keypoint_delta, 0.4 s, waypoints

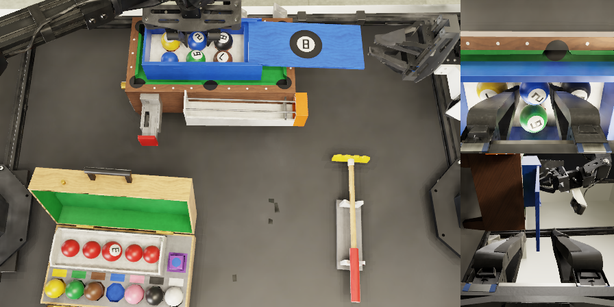R 248 629 407, -100 -6 0, 6 -100 0, 30. L -62 635 429, 0 98 17, 100 0 -1, 32. Camera 782, -1 95 33, 100 1 0

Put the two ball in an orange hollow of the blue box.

R500500500500495500499504500 L500498500515500500485500500
